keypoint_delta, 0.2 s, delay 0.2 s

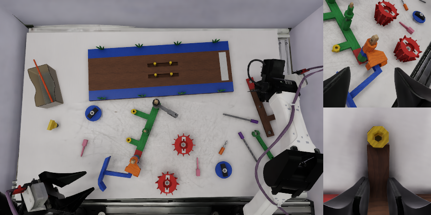R 430 822 179, 57 81 17, 29 0 -96, 22. L -214 607 -134, 82 20 54, 57 -37 -73, 48. Camera 841, 1 99 13, 100 -1 0

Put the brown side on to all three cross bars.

R500477497506500478493499519 L500500500503498496498501503
